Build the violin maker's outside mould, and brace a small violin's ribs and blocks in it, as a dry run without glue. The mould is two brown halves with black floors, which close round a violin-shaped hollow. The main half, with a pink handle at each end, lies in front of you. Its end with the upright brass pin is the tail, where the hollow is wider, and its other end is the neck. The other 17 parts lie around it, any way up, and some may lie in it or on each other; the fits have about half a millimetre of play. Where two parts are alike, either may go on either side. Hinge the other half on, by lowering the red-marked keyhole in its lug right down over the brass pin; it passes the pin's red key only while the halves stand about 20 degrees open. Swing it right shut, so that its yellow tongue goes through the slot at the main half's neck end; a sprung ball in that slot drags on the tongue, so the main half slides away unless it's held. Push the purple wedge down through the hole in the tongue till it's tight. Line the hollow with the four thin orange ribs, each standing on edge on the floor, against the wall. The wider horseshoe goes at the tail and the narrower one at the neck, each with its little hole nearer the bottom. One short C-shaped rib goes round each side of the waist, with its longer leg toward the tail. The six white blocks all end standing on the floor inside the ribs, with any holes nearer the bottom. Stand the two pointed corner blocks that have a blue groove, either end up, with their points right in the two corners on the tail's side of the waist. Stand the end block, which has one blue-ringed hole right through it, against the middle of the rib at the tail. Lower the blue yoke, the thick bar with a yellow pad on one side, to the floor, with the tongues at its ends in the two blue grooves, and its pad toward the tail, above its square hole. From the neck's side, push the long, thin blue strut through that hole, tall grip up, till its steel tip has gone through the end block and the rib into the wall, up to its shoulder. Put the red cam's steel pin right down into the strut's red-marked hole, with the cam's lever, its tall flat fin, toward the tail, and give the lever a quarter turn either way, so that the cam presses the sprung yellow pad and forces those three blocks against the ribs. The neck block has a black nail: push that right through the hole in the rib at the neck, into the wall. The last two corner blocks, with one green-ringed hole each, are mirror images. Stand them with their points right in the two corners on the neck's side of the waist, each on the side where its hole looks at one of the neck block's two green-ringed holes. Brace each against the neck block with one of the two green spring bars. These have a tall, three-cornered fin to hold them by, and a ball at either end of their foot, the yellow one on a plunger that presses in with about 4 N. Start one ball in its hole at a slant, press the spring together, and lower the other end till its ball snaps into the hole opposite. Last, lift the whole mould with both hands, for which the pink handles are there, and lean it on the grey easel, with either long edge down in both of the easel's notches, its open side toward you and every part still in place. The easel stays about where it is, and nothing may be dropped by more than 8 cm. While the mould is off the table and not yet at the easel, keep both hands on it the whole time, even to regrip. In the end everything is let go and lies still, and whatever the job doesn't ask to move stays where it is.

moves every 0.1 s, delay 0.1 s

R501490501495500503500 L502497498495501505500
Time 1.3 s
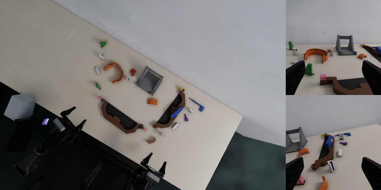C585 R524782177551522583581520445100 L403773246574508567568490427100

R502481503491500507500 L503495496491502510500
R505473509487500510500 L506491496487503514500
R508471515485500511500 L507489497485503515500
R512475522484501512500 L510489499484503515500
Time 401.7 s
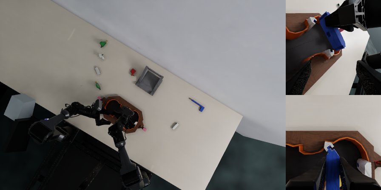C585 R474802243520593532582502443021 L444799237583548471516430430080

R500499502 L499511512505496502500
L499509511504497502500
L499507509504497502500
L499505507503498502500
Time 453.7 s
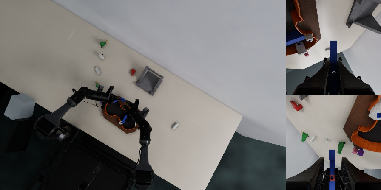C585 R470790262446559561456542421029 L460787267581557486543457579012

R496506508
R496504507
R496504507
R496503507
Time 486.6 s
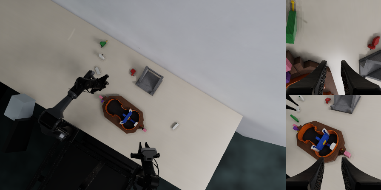C585 R500768202482573566595530493029 L436802294536593510572465560026

R502497501 L517505521517520507500
R502497501 L517506521517521507500
R503497501 L518506521517521506500
R502497501 L519506520517521506500
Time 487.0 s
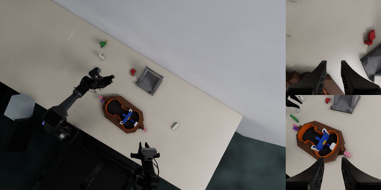C585 R500768202482573566595530493029 L442803299533593516585463537026

R502497501 L520507519517520506500
R502497501 L521507519517520507500
R502497501 L522507519517520507500
R502497501 L523507518517521506500
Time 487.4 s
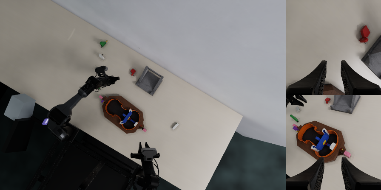C585 R500768202482573566595530493029 L448805303531592522593465512026

R502497501 L523507518517521506500
R502498501 L525507517517521506500
R502498502 L526507516517520506500
R502499502 L527507515517521506500
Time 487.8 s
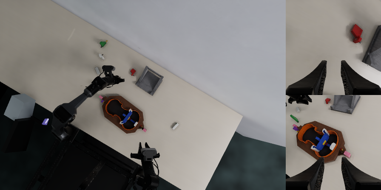C585 R500768202482573566595530493029 L455808307531591529595472487026

R502499502 L527507514517521506500
R502498502 L528507513517521506500
R502498502 L529508512517521506500
R502499502 L529508511516520505500
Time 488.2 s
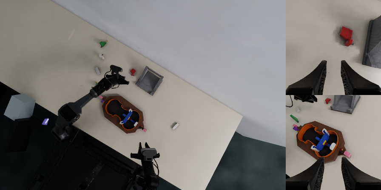C585 R500768202482573566595530493029 L463810309532588535591482462026

R502499502 L526507509515517504500
R502499502 L522506509513515503500
R502498502 L516503508510510501500
R502499502 L513503507508508501500
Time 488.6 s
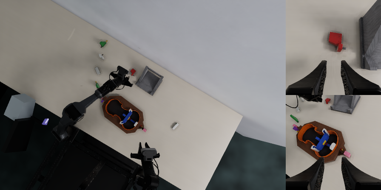C585 R500768202482573566595530493029 L470813310534586539583492445026

R502499501 L512503507507506500500
R502499501 L513504507507507500500
R502499501 L513504507506507500500
L513504507506507500500
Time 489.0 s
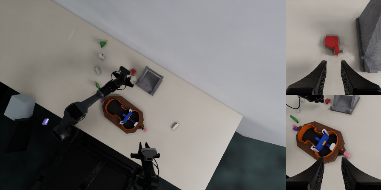C585 R500768202482573567595530493029 L473815311535584541580496440026

L512503506506506500500
L511502505506505500500
L508501505505504499500
L506500505504503499500
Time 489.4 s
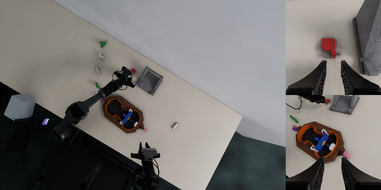C585 R500768202483573567595529493029 L475816312535584541577499437026

L505499505504502499500
L504500505503502499500
L504500505503502499500
L504500505503502499500
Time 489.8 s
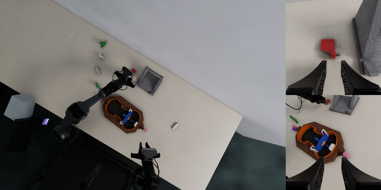C585 R500767202483572567595529493029 L475816312535584542577500436026

L504499504503501498500
L504499504503501498500
L504500504503501498500
L504500504502501499500
L504500504
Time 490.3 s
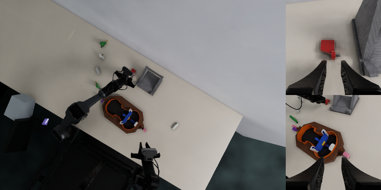C585 R500767202483572567595529493029 L475816312536583542577500436026

L503500504
L502501503
L502502502
L502502502
L502502502
L502502502
L502502502
L502501502
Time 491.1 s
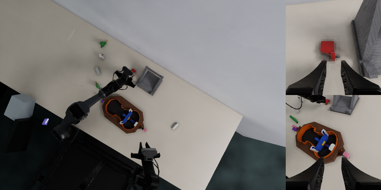C585 R500767202483572567595529493029 L476816312536583542577500436026

L502500502
L502499502
L502498502
L501499501
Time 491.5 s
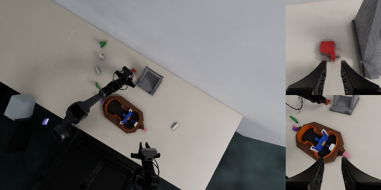C585 R500767202483572567595529493029 L476816313536583543576500435026

hold
hold
L501504505
L502508508
L502509510501499499500
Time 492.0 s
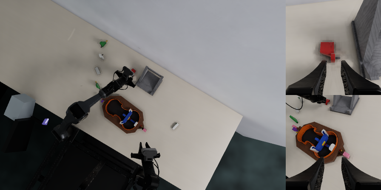C585 R500767202483572567595529493029 L477817313537582543576500435026

L503509508
L502507508
L502505508
L501503507
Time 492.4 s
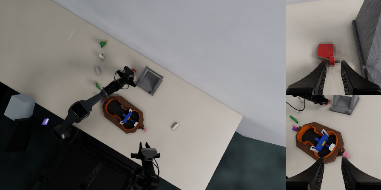C585 R500767202483572567595529493029 L478820314537582543576500435026

L501504507
L501505508
L500503507
L498501505
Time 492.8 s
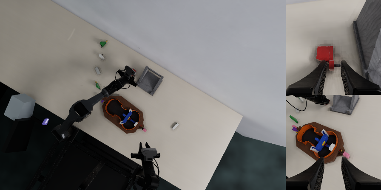C585 R500767202483572567595529493029 L479822316537582544576500435026

L498499504
L497499503
L497499503
L497499503
L497499503
L497499503
L497499503
L497499503
L498499503
hold
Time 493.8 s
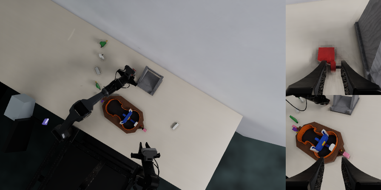C585 R500767202483572567595529493029 L479822316537582544576500435026

hold
hold
L500500500500500500474
L500500500500500500474
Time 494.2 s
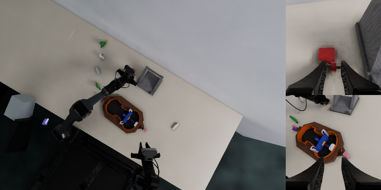C585 R500767202483572567595529493029 L479822317537582544576500435020

L500500499500500500487
L500500500500500500493
L500500500500500500493
L500500500500500500493
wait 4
R497493494500499498500 L499492498498498499493
R494486489500499496500 L498483496496495497493
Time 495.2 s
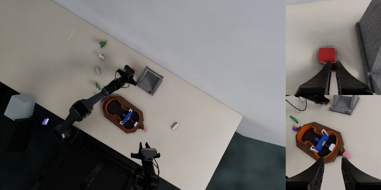C585 R500767202483572567595529493029 L479822317537582544576500435009

R491476480501499493500 L496480491492491495493
R490471473501499490500 L495478487488488493493
R492474474501499490500 L495481486488489494493
R497472475503501491500 L494488485488489495493
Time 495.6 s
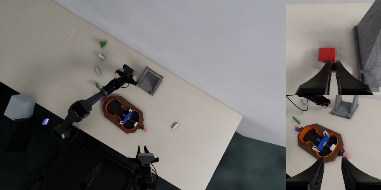C585 R498759198488571569597522495029 L478817315538583542581492442009

R501470475505503491500 L493492483488489496493
R503466474507504491500 L493493482487489495493
R504475480505504493500 L494495485490492497493
R510480486505504492495 L494494482487490496493
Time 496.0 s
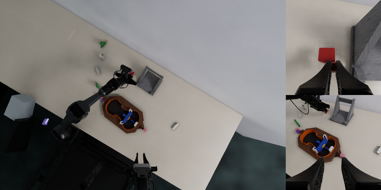C585 R497747190495566575599513495029 L477814311538585537586482452009

R515483492505505489495 L493493478485487495493
R513501502501505489500 L493493476484487494493
R511518513498508490500 L493494477485487495493
R510533520494509491500 L494495479486489495493
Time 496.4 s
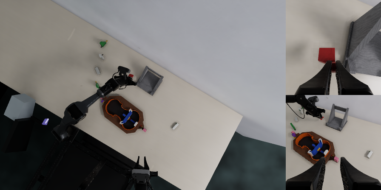C585 R499743189503563578600504492025 L476811306539587530590471466009

R506530518494507493500 L495497483489492497493
R501529520497505492500 L495496482488491497493
R495530523500504490500 L495495479486490496493
R494529523502504490500 L494495479486490496493
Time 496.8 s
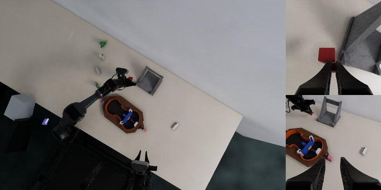C585 R500753194513567573599496485025 L476810302541588525591464479009

R488527523505501490500 L494494477485489496493
R481525523509499490500 L494494475485488496493
R480520520509497492500 L495495477486489497493
R475518518511494493500 L496495476486490497493
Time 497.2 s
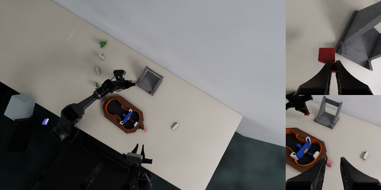C585 R495762201520562576598488484025 L475808296543589518590457496009

R470516517512491494500 L498495473485490497493
R469516514511491495500 L498495473485491497493
R470515513510490496500 L497493471483489497493
R472515512509490497500 L497492468481488497493
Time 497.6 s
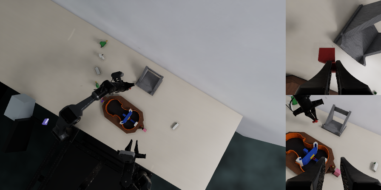C585 R486767206516552584598484491025 L474806291545589512588454512009

R481510508506493498500 L496491465479486496493
R490506504503496498500 L497490463478486496493
R496502501502498498500 L497490462478486496493
R500501500501499497500 L498490462477486497493
